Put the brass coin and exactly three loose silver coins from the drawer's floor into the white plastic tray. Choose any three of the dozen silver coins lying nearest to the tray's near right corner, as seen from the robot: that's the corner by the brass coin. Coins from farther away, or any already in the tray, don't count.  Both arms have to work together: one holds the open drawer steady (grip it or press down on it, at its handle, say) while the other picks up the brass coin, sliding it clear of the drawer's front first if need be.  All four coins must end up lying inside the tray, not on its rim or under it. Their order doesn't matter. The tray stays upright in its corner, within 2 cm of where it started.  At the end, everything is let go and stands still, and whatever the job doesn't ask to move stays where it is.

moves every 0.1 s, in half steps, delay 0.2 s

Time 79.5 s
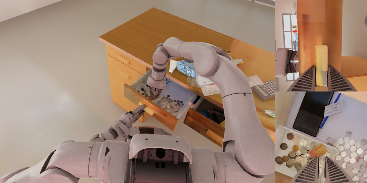C548 R531723437500600504596502471015e575604371 L516720415563514576491599490029e400670304

R496498498500500500504
R498494504
R498496504
R498496500500500500490
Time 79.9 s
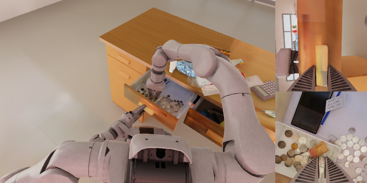C548 R530726436499600504596502471015e574606371 L516720415563514576491599490029e400670304

hold
R498498498498500500504
hold
R498502498
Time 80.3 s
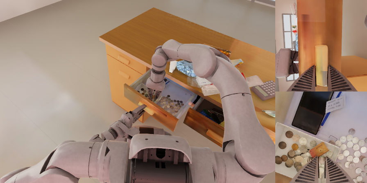C548 R530725437499600504595502470015e574606371 L516720415563514576491599490029e400670304

R496502496500500502490
R498502496
R502496504500500500514
R502492508502500500510
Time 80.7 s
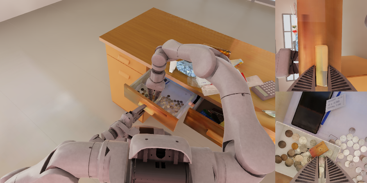C548 R529726436499600503596502471015e574606371 L516720415563514576491599490029e400670304

R500480494498502504508
R501464488496504506500
R508462469497508510500
R513472443495510514500
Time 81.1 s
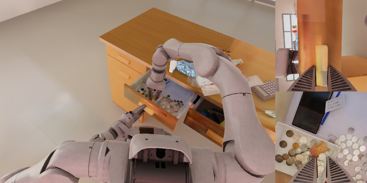C548 R530723436498600503595503469023e576604371 L516720415563514576491599490029e400670304

R520482437495512514500
R522488435497512514500
R517514445497512512500
R518534457497510510500
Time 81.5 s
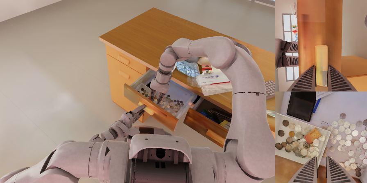C548 R531720424488599499593510464023e584593368 L516720415563514576491599490029e400670304

R513542477498504504500
R508540492e520528505
R504528498e514524505
R506514498
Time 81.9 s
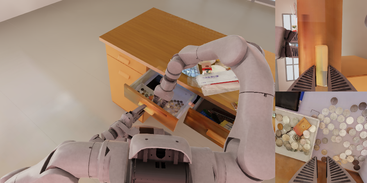C548 R533725417483598498590515459023e589590365 L516720415563514576491599490029e400670304

R506506498
R506504500
R506504500
R506504500
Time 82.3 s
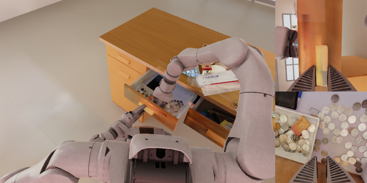C548 R533727417482598498590515459023e590593366 L516720415563514576491599490029e400670304

R506502500
hold
hold
hold
hold
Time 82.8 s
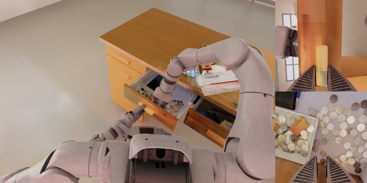C548 R534727417483598498590515459023e591593366 L516720415563514576491599490029e400670304

R498502502500500500482
R498504502500502502482
R496506504500502502496
R496506504500500500506
R496506502500500500506
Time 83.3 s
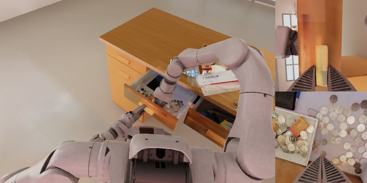C548 R534728417483598498590515458000e591593366 L516720415563514576491599490029e400670304

R496508498500500500505
R496506500500500500505
R496506498500500500505e510512501
R496504500500500502505e510510499
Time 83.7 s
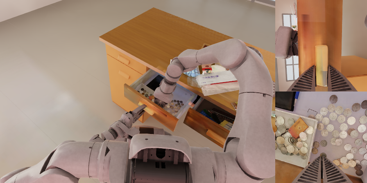C548 R534729417483598498590515458001e591594366 L516720415563514576491599490029e400670304

R498504498500500502505
R498504498500500500505
R496502498500500500505
R498502498500500500505
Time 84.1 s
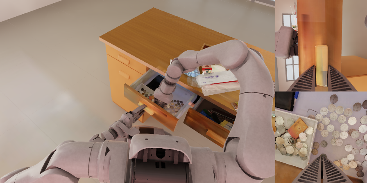C548 R534730418483598498590515458001e592595367 L516720415563514576491599490029e400670304

R498502498500500500505
R498500498500500500505
R498500498500500500505
R498500500500500500505
R502500500500500502505
R506500500500500502505
R514500499500500500505
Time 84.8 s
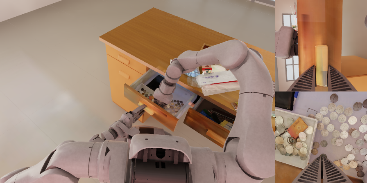C548 R534730417483598498590515458001e591595367 L516720415563514576491599490029e400670304

R522500501500498498505
R526500501500498498505
R526500501500500498505
R518500501500500498505
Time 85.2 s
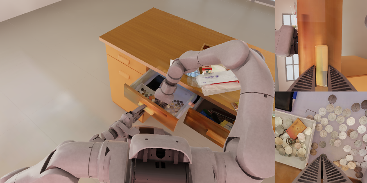C548 R535730417482598498589516458001e593595366 L516720415563514576491599490029e400670304

R510498499500498500505e510506497
R506488500500498500505e510500497
R502480496498500500505
R500484500501492490505
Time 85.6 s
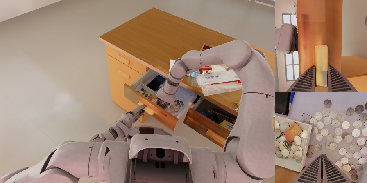C548 R538730418483598499590515458001e594595366 L516720415563514576491599490029e400670304

R500490506507486482505
R501494510511482477526
R505496510511482475526
R500496506507488486515
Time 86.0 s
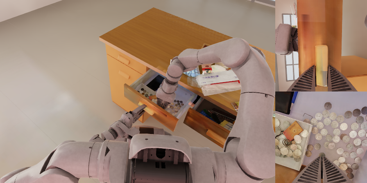C548 R539729418491600500593509464006e591593366 L516720415563514576491599490029e400670304

R496496504502496494500
R498496504
R496496502
R494500494
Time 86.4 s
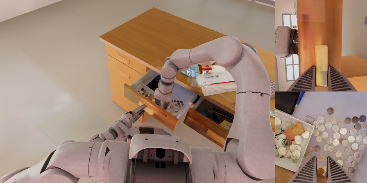C548 R540728420500600504595501470026e585591367 L516720415563514576491599490029e400670304

R494500494
R496500496
hold
hold
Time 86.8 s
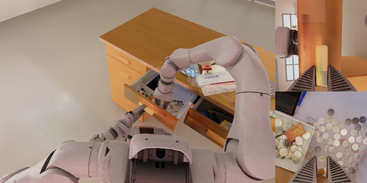C548 R540728420500600504595501470026e585591367 L516720415563514576491599490029e400670304

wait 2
R498504500
R498508500
R498510500
R500510502
R500506504
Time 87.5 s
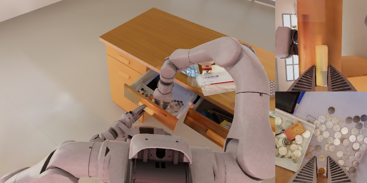C548 R540729419500600503595501470026e585592367 L516720415563514576491599490029e400670304

R500504506
R500504506
R500504508e492492498
R502504508e492492498
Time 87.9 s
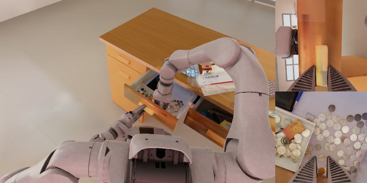C548 R539730418500600502595501470026e585593367 L516720415563514576491599490029e400670304

R502502506
R502502506
R502500506
R502500506
